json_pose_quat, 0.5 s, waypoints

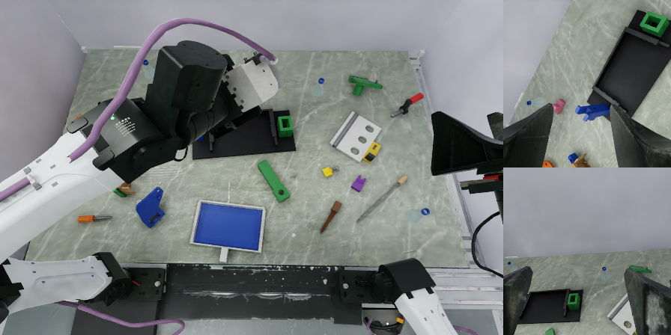R 193 -272 430, 97 12 21, 17 -96 -22, 90. L 326 54 298, 77 -39 -51, -64 -53 -56, 55. Camera 1 -1 720, 39 1 -92, 1 -100 0
{"right": {"position": [0.193, -0.272, 0.430], "rotation": [0.135, -0.627, 0.033, -0.767], "gripper": 0.090}, "left": {"position": [0.326, 0.054, 0.298], "rotation": [0.059, -0.724, 0.480, -0.492], "gripper": 0.055}}

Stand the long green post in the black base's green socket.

{"left": {"position": [0.287, -0.028, 0.207], "rotation": [0.127, -0.564, 0.778, -0.246], "gripper": 0.054}}
